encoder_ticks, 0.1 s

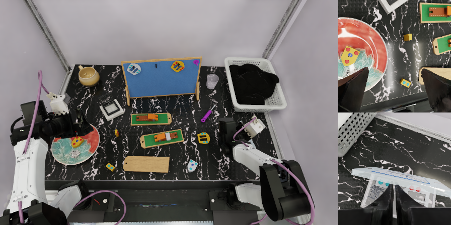R joints 10 74 23 3 59 49, 274 -390 78, 50 -78 -37, -86 -50 -10, 0. L joints 21 58 52 -48 28 7, 245 316 181, 65 -26 -71, -4 -95 31, 84. Camera -124 -21 889, 54 -2 -84, 0 -100 2
2165,2888,2310,2082,2721,2605,0,2282,2711,2643,1498,2367,2127,84

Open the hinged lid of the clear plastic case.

2046,2913,2288,2299,2637,2390,0,2282,2711,2643,1498,2367,2127,84
